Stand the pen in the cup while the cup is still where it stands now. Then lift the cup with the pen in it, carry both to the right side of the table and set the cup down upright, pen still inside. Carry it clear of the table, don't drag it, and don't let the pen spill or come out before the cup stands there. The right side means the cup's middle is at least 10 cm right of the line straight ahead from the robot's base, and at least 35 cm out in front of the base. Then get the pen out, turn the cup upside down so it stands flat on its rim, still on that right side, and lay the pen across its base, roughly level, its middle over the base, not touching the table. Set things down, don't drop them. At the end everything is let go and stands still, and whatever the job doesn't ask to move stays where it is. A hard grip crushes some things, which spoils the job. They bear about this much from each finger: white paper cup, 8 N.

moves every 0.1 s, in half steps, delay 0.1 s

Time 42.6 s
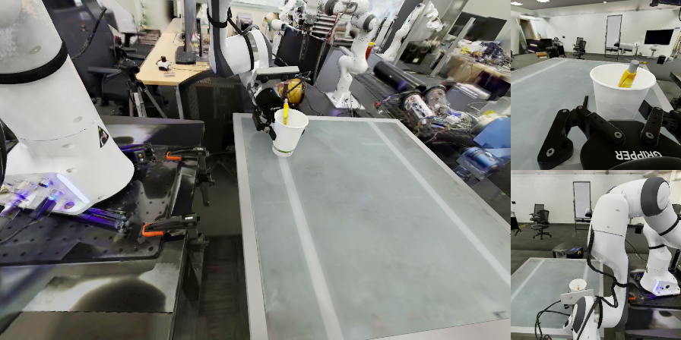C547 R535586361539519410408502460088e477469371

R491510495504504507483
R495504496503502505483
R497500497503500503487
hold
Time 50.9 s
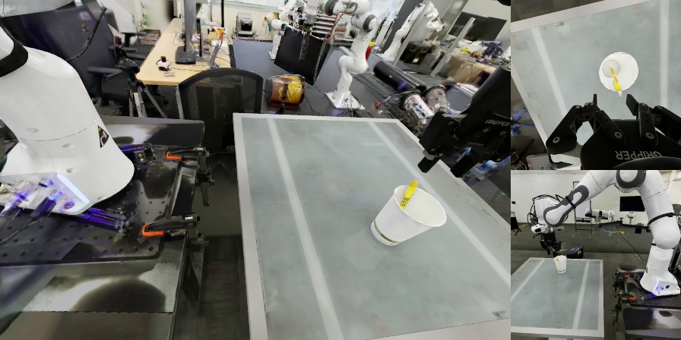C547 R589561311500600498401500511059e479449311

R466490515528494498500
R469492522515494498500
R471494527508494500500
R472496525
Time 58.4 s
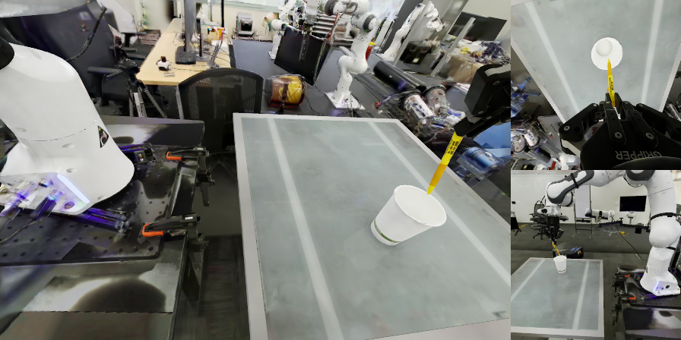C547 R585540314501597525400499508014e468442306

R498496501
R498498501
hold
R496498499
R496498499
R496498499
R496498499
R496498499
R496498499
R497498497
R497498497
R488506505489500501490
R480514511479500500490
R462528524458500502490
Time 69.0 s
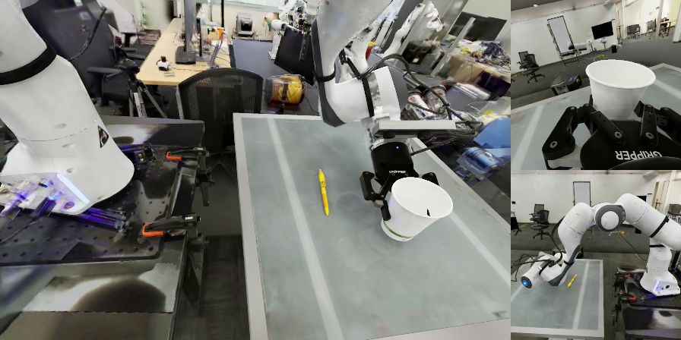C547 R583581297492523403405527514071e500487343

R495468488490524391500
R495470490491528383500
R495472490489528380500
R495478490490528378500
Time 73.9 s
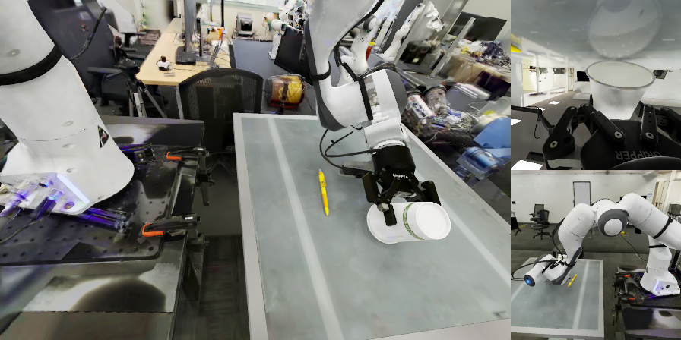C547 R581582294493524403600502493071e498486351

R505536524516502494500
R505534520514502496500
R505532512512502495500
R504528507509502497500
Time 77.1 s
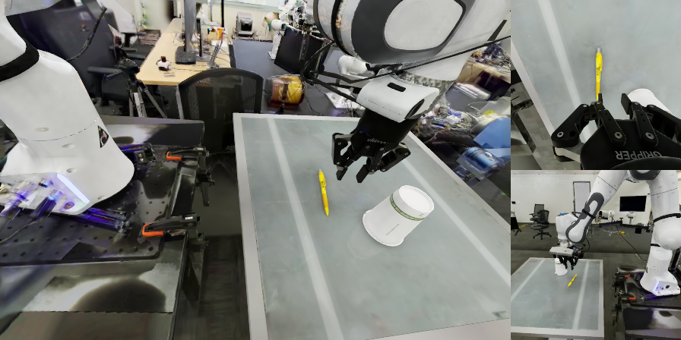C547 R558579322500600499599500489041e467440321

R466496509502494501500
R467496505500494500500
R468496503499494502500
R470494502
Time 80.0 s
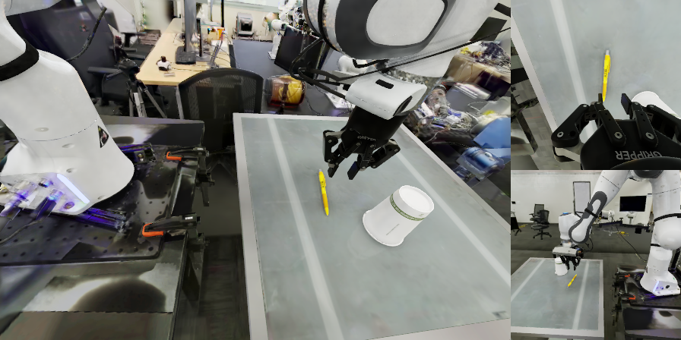C547 R554579324499600500600501492041e465438321

R495590517501510498500
R496592513501508498500
R496588507499506498500
R499566502
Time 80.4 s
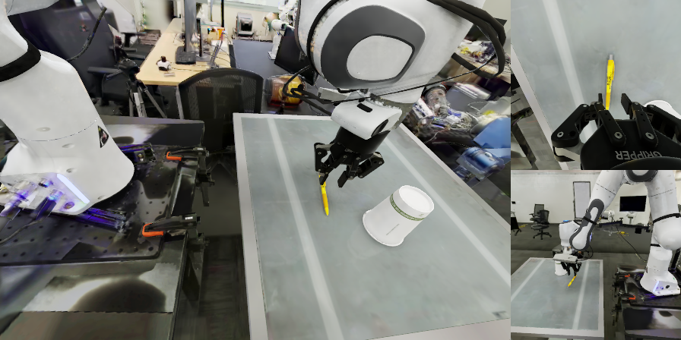C547 R553590326499600501599501489041e471442321

R502546499
R507526498
R509514498
R509506498
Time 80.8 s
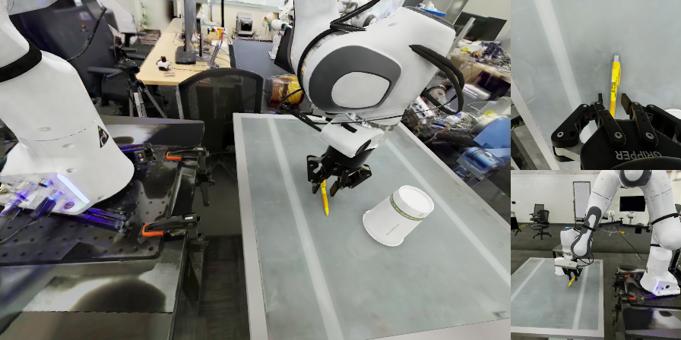C547 R552598326499600501599502488041e476446322

R507502498
R505502497
R505502497
R502502499499500498460
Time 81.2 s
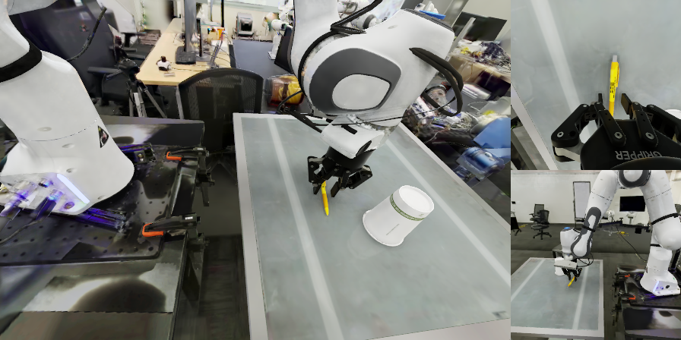C547 R553598326499600501599501488041e477447322

R500502500498500499460
R498502499500500500462
R498500499500500500471
R498500499500500500481
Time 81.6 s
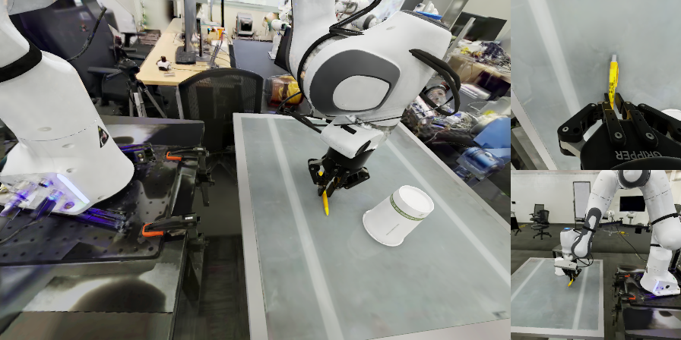C547 R553599326500600500599500488014e477447322

R498500499500500500490
R498476499500500500491
R498454499500500500491
R498402499
R496356499
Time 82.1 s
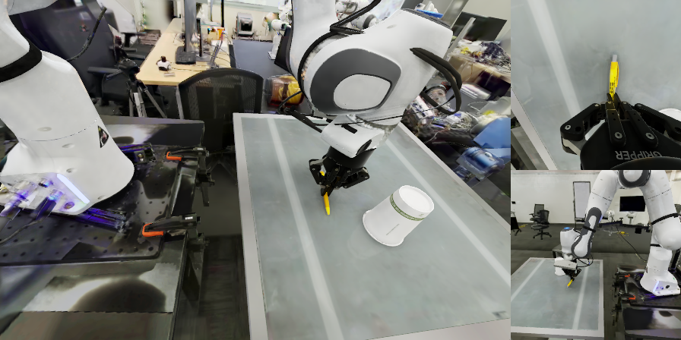C547 R554597326501600500599499488009e476446322

R490314497
R488288499
R519316472
R552356444505496506491
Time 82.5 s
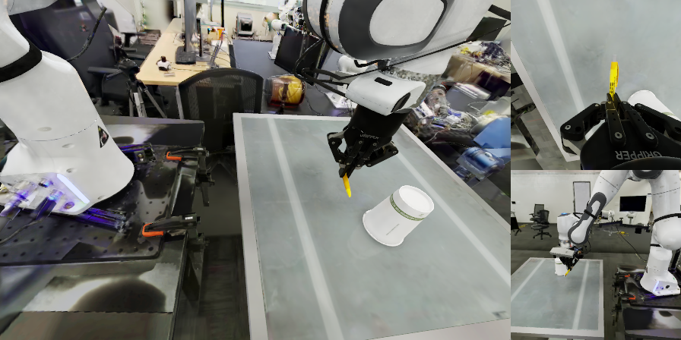C547 R557575324502600498599498487009e465438322

R585416417507496506491
R609466399507496506491
R609498407508496509491
R606514423508496509491
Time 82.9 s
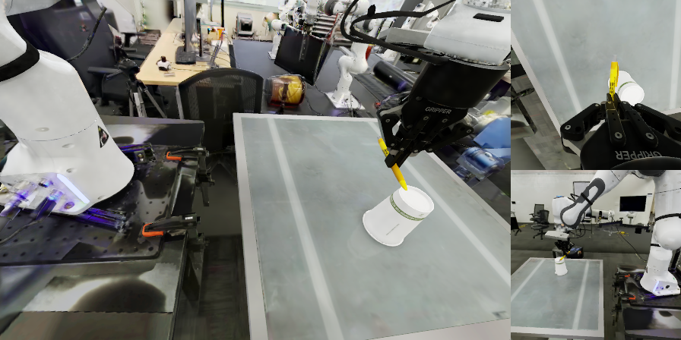C547 R569559311504600497599496486009e462437320

R583516451508494509491
R564510473508494509491
R538502492508494509491
R518496503508494507491
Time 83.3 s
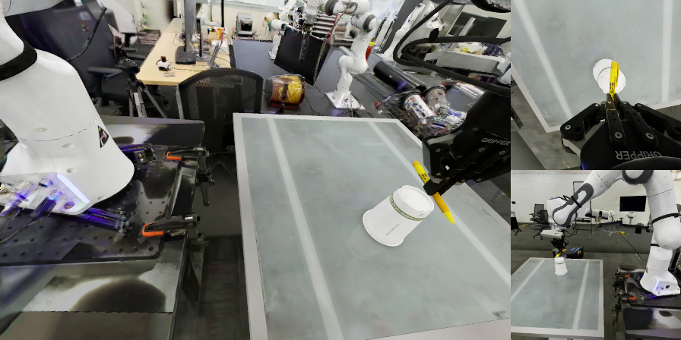C547 R581562301503600496599497486009e472443316

R506492508508494507491
R497490510508494507491
R495490511508494507491
R495492511509494505491
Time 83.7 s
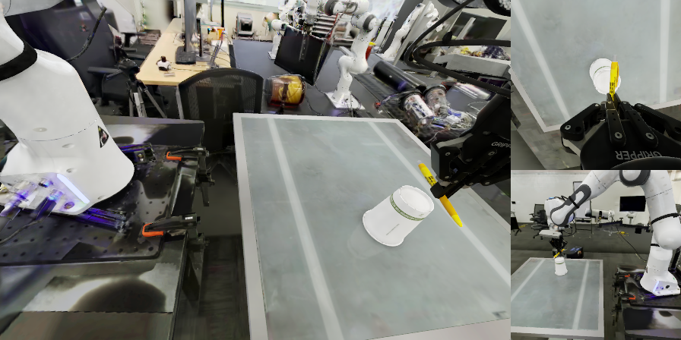C547 R583562301502600497599498486009e474445316

R498494508507496504491
R498496506506498502491
R499498502
R499502502
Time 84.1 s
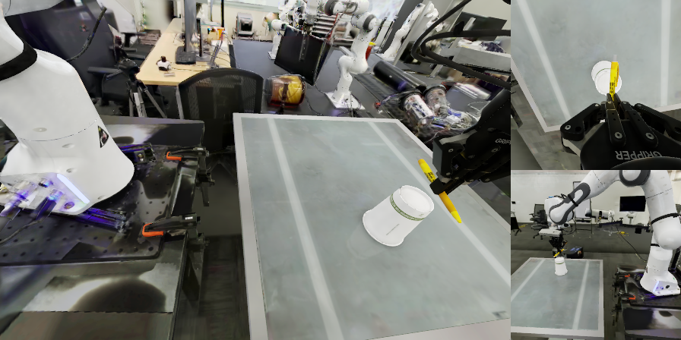C547 R582561302500600500599500488009e474445316

hold
hold
hold
hold
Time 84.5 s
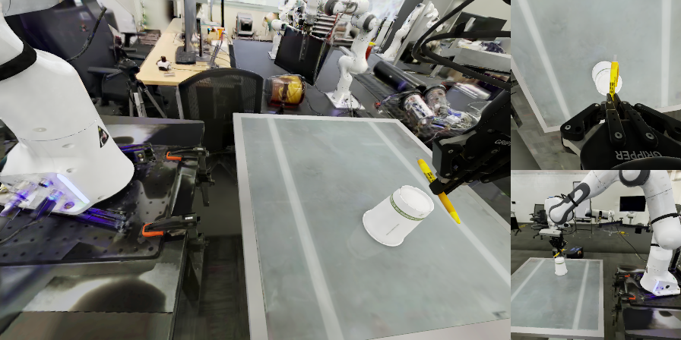C547 R582561302500600501599500488009e475445316

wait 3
R500514506
R502528513
R502542513
R503552509
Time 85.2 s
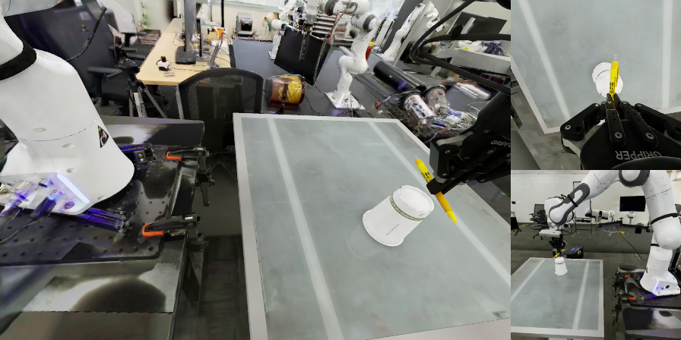C547 R582562303499600501599501488009e475446316

R505548504
R506542502
R504528501
R504518501
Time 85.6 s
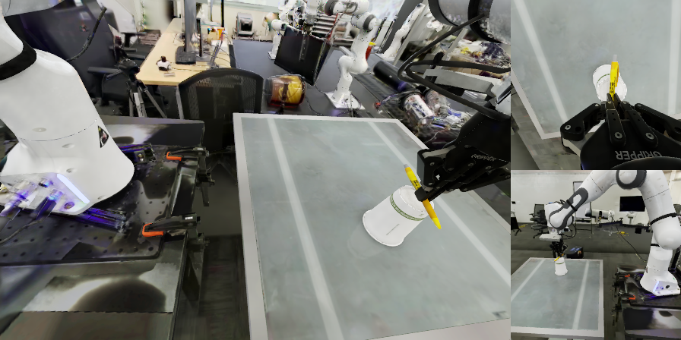C547 R582569304498600502599502489009e478448315

R504510501
R504506501
R504504501
R502504501
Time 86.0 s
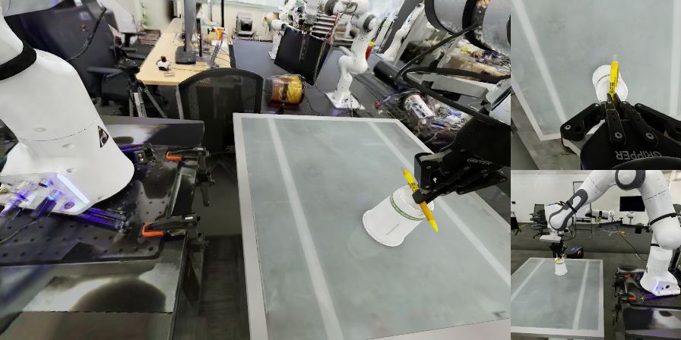C547 R582570304498600502599502489009e479449315

R499504502497502497531
R498504501496502499531
R496502501496500499530
R497500497498500499521
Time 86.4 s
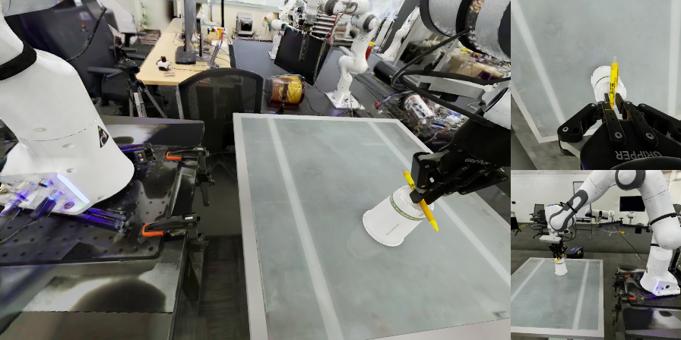C547 R583571304500600501599500488024e479449315

R496476493498500501511
R496454493
R497414491498500501540
R495382490498500501540
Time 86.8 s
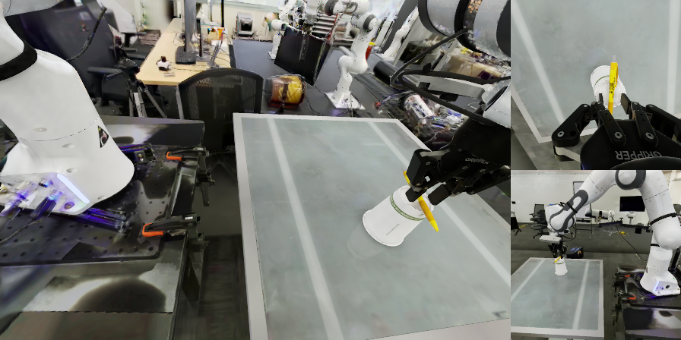C547 R583569304501600501599499488041e478448316

R490368485499500504540
R485370479499498504536
R485396481500498506527
R484426483500498506519
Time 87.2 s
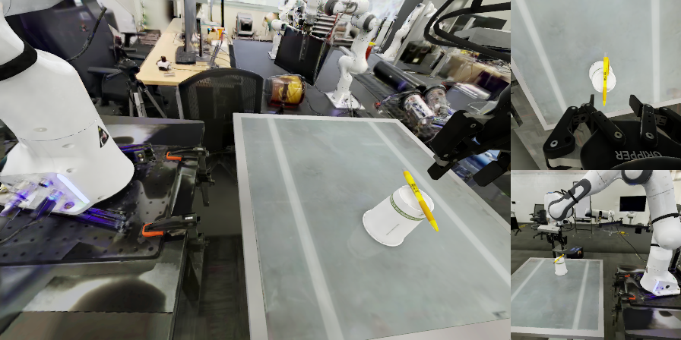C547 R584555302503600500599497487069e473444316

R486458490502496507509
R489478495502496507500
R490490497502494507500
R492490498502494507500
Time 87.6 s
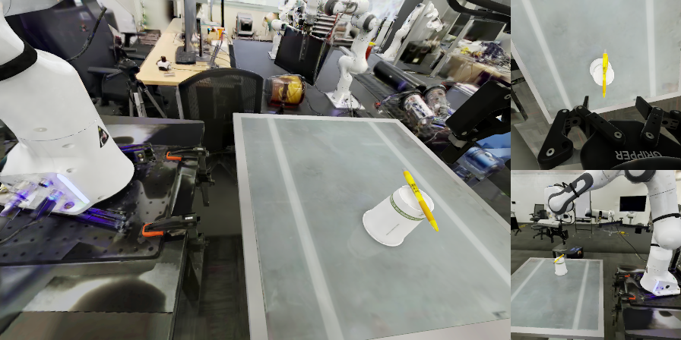C547 R583547300503600499599497486088e469441317

R492490498502494507500
R492490498502494507500
R497490497503496505500
R499494498
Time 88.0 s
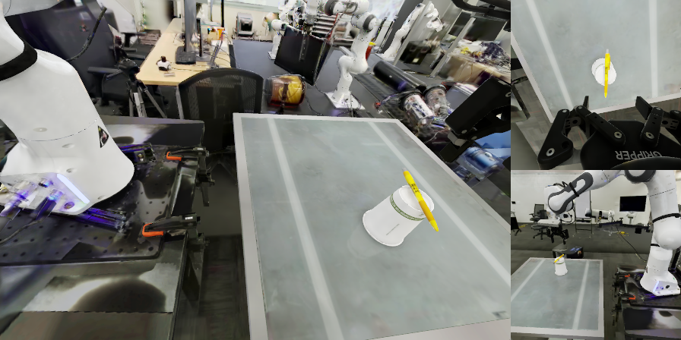C547 R582546300501600499599499487088e469441317

hold
hold
R503504503
R503504505
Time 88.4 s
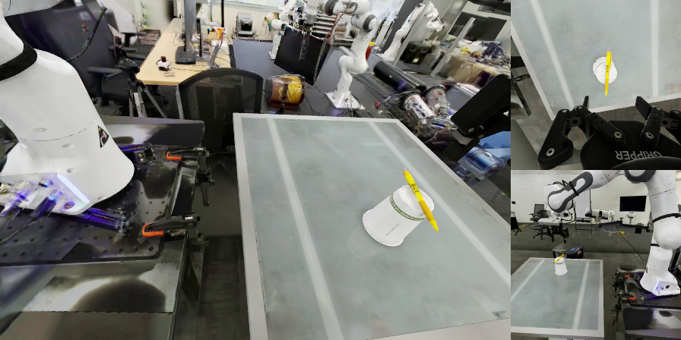C547 R582545299500600500599500488088e469441316

R503504505
R503504503
R503502503
hold
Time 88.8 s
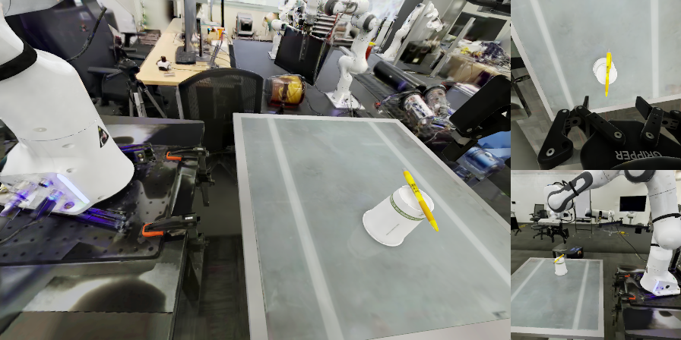C547 R582545300499600500599501488088e469441316

hold
hold
hold
hold
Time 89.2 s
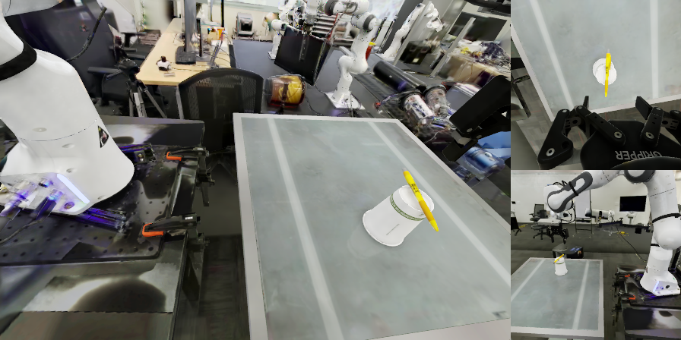C547 R582546300500600501599501488088e470442316

hold
hold
hold
hold
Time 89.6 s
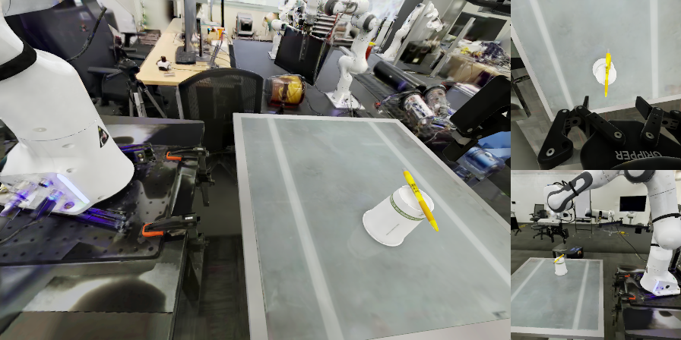C547 R582546300500600501599500488088e470442316

hold
hold
hold
hold
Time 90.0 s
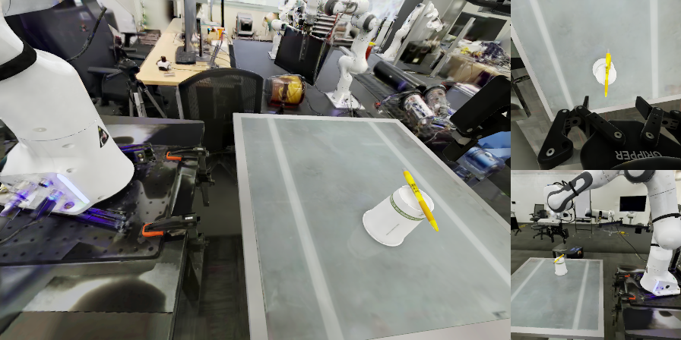C547 R582546300500600501599500488088e470442316

hold
hold
hold
hold
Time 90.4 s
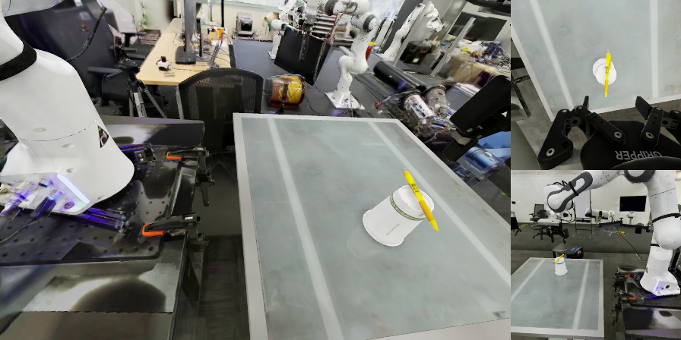C547 R582546300500600501599500488088e470442316

done
